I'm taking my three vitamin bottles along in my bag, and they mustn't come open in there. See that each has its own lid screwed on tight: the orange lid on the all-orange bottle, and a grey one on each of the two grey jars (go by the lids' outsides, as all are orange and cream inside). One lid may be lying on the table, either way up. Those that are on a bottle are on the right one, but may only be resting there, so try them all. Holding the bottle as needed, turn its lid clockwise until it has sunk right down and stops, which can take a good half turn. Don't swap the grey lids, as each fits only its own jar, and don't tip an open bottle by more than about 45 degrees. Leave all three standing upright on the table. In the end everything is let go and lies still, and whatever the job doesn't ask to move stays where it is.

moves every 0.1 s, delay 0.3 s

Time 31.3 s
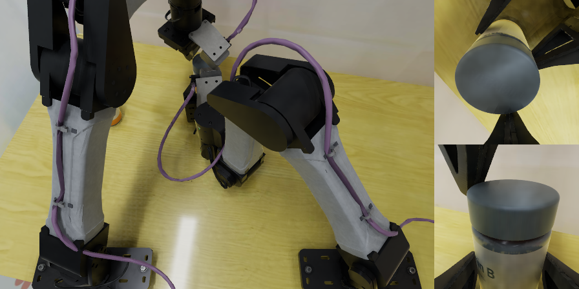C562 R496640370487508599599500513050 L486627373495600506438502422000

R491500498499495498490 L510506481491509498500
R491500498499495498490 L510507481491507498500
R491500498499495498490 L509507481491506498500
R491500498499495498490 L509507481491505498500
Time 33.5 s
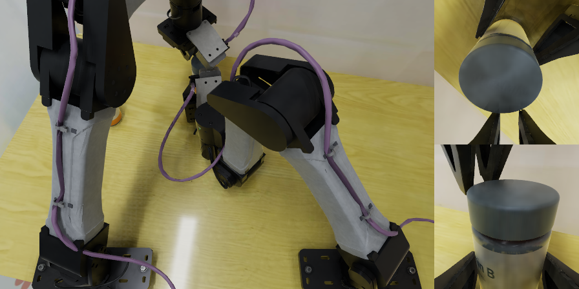C562 R495640370484507598599500516050 L486627374496600507433502426023

R502500500 L518477481499446489511
R503500500 L518479481499437489512
R503500500 L518483483499431488507
R503500500 L516487485498428488500
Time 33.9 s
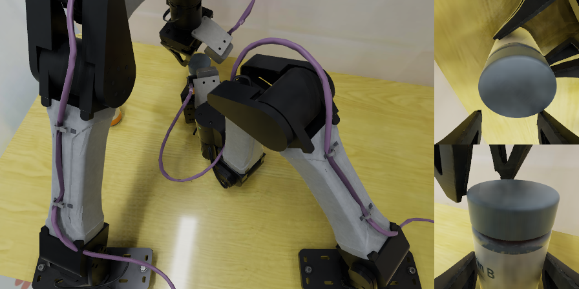C562 R493640369481508598598500519050 L486626373496600506460504408046

R503500500 L513489487498426489500
R503500500 L512488488498428489500
R503500500 L512488488498430490500
R503500500 L513488488498434490506
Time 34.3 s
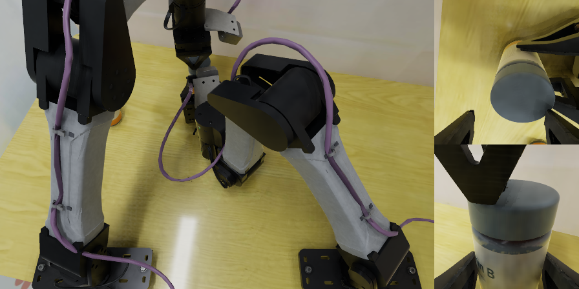C562 R493640369481508598598499519050 L488624370497600506523506403055

R503500500 L512488489499438491506
R503500500 L512488489499444491512
R503500500 L512488490499449492509
R503500500 L511488490499464493505
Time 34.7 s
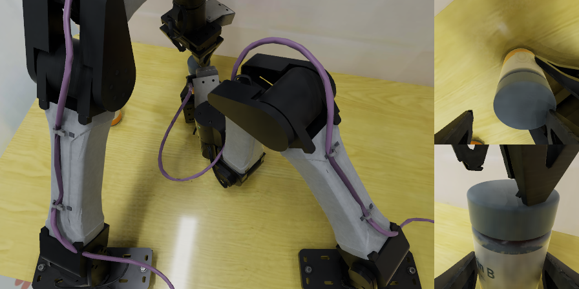C562 R493640369481508598598499519050 L488624368497600505578505437059

R503500500 L511487491500478494500
R503500500 L510487491500489495500
R502500500 L510487492500494495500
R502500500 L510487492500497495500
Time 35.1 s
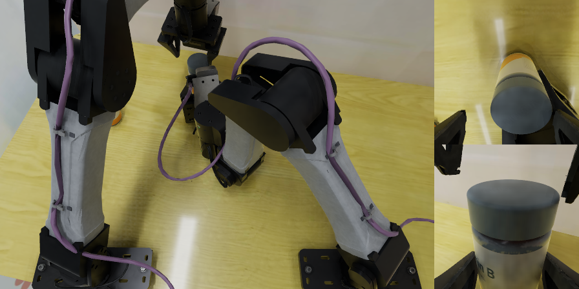C562 R493640369481509598598499519050 L489624367498600504598503479068

L510487492500498495500
L509487492500499496500
L509487492500499496500
L509487492500500496500
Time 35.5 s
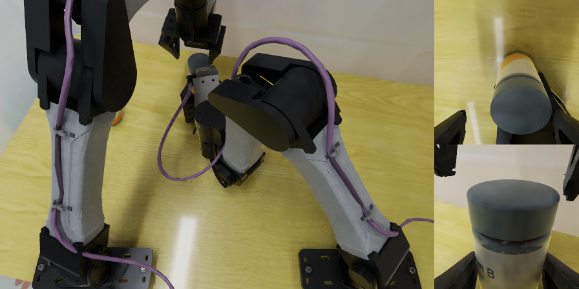C562 R493640370482509598598498518050 L489624367498600504599503484068

L509487492500500496500
L510487492500500496500
L510487492500500496500
L510487493500500495500
